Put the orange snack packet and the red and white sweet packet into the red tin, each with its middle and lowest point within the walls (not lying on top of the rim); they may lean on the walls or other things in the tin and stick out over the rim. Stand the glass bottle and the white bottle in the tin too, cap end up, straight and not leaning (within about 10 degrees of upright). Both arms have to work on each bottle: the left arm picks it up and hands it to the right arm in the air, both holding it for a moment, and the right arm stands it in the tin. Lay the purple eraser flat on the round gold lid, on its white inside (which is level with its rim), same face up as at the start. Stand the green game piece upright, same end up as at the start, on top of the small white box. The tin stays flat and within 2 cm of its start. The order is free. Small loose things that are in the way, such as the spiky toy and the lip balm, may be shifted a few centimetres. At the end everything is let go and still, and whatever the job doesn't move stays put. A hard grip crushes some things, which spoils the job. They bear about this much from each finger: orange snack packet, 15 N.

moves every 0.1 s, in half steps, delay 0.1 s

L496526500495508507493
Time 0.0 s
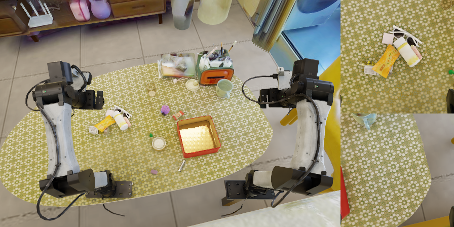C561 R596671354503589545600497499098 L418671357503587549600499497098

L493550501488514512493
L486582502480526522486
L482594507479534528486
L477612512475544533486
L476624515471552535486
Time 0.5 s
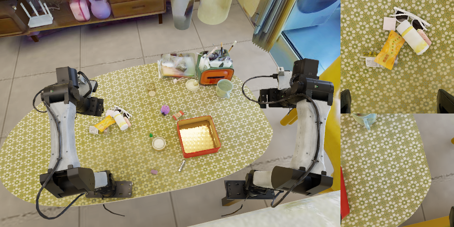C561 R596671354503589545600497499098 L416685355500593536599505486078

L475622517471554535486
L475614517473554532491
L475594517477550527500
L477582516481544524500
L483562514486538518500
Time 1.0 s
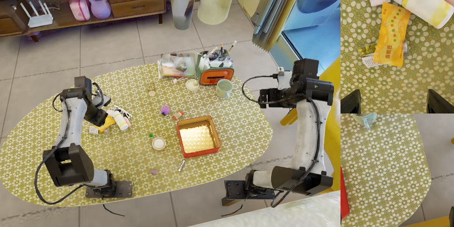C561 R596671354503589545600497499098 L413710355493599515588514455062

L487550510487532514500
L491528509493520510500
L496516505495514507500
L499508502497508503500
L501506498497506501500
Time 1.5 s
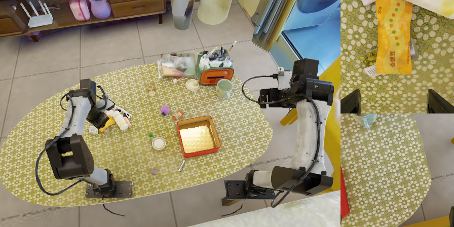C561 R596671354503589545600497499098 L411717357488599511580516442062

L502506496
L502506496
L502506496
L502504496
L502504496
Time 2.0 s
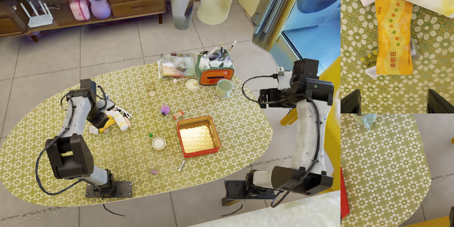C561 R596671354503589545600497499098 L411717357488599511579516441062

hold
hold
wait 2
L497520503
L495540507
L491554509499500502500
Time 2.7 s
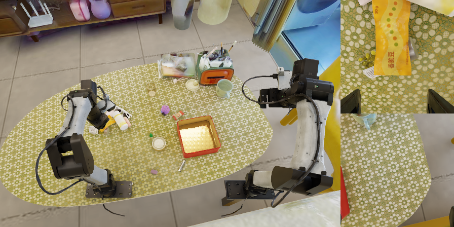C561 R596671354503589545600497499098 L412719357488599510578516440062

L489554515
L487544520505498502500
L488536523507498503500
L488530521507498503500
L487528519507498503500
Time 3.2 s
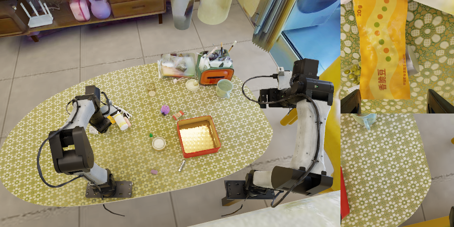C561 R596671354503589545600497499098 L411730357488599507578514439062

L488524517505498502500
L489520515
L490512513
L490504509
L490500507
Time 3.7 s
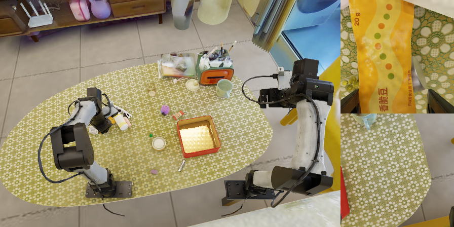C561 R596671354503589545600497499098 L411734359487599509578516439062

L491500505
L492500503
L492500503
L493500501
L496500500
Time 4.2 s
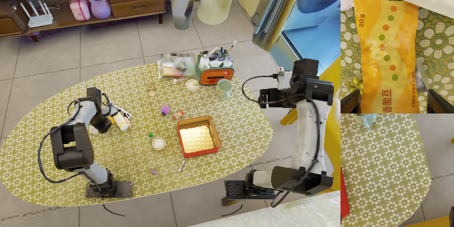C561 R596671354503589545600497499098 L410734359487599510578516439062

hold
hold
hold
L500500500500500500495
L500500500500500500495
L500500500500500500495
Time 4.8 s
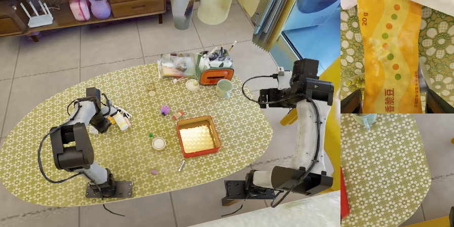C561 R596671354503589545600497499098 L410734359486599510578517440058

L500500500500500500495
L500500500500500500495
L500500500500500500495
L500500500500500500495
L500500500500500500495
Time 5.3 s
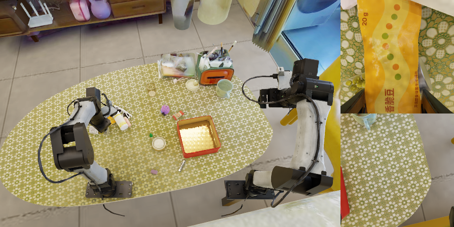C561 R596671354503589545600497499098 L410734359486599510578517440050

L500500500500500500495
L500500500500500500495
L500500500500500500495
hold
hold
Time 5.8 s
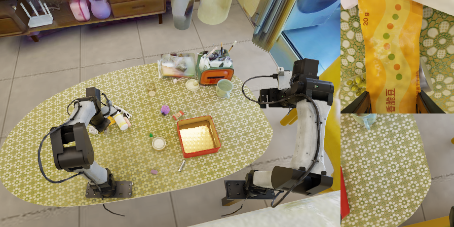C561 R596671354503589545600497499098 L409734360486599510578517440042

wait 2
L494476489
L489452480
L489426480
L494402489
L501404498
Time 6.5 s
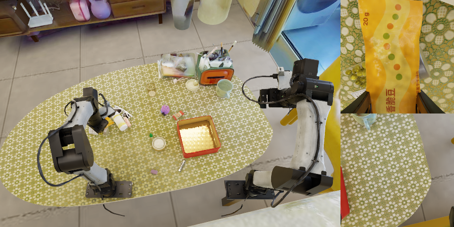C561 R596671354503589545600497499098 L408730357486599508579516440042

L502420496
L503452488
L503470488
L503476493
L501476498
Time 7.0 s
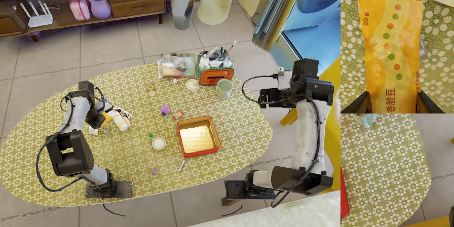C561 R596671354503589545600497499098 L408721357486599508578516440042

L501476503
L500476504506500501500
L499478506506500501500
L500484504
L501494503
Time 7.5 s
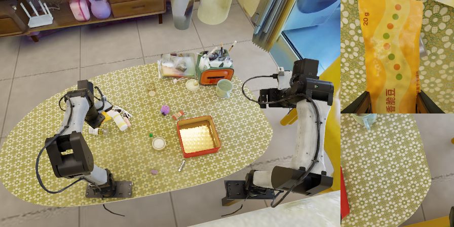C561 R596671354503589545600497499098 L408719357486599510578517440042

hold
hold
hold
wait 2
L529502498502494501500
L557502495503488499500
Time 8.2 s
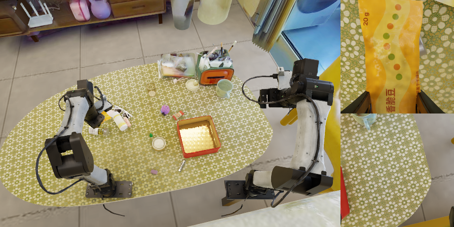C561 R596671354503589545600497499098 L408718357486599510578517440041

L595504487504480500500
L617510477504472502500
L634516470504462502500
L638518465505452502500
L640518466507446503500
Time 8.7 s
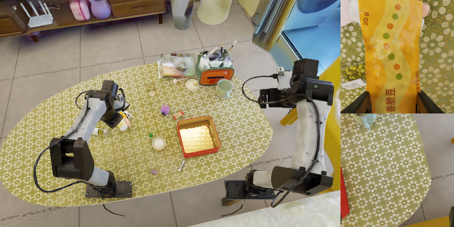C561 R596671354503589545600497499098 L431717356486598514581519445041

L637520467509442504500
L635520472511440505500
L635514481518440504500
L636510484521440503500
L636512484523442502500
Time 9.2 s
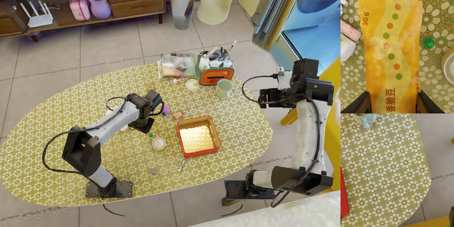C561 R596671354503589545600497499098 L463719351484597517591521465041

L635512486523444502500
L634514485526446501500
L633514487527448499500
L631514486528450497500
L618514486526454496500
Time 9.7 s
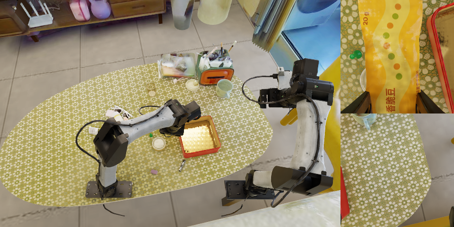C561 R596671354503589545600497499098 L497720347484595526598518492041

L604516487525456498500
L577526490522462501500
L556538492518468504500
L524560495514478508500
L507574499511484509500
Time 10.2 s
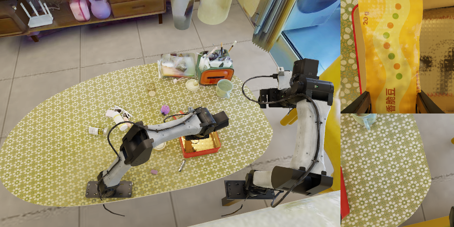C561 R596671354503589545600497499098 L520723344487593533599509513041

L498576504509490509500
L494578504508494508500
L494576504507496510500
L494572504507498510500
L494566504507498510500
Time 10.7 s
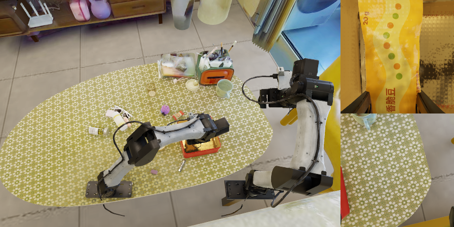C561 R596671354503589545600497499098 L521733344485593534598509518041

L492562503507498510500
L490554502507500510500
L488550501506500511500
L487542501506500511500
L487536501506500511500
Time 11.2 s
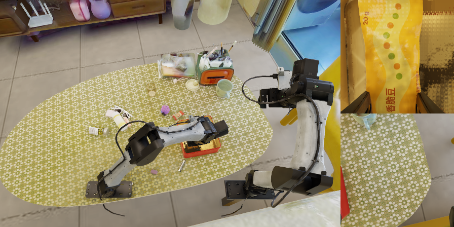C561 R596671354503589545600497499098 L522739345486593534598508519041

L483532499505500513500
L481530498505500513500
L481530498505500513500
L481530498505500513500
L484526497503500512500
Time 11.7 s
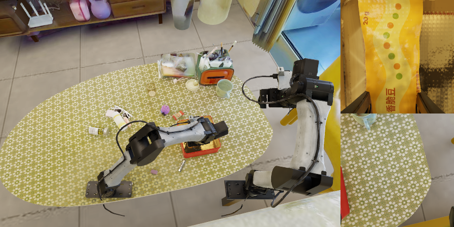C561 R596671354503589545600497499098 L521740345485592535598509519041

L490516498501500507500
L496504498
hold
hold
hold
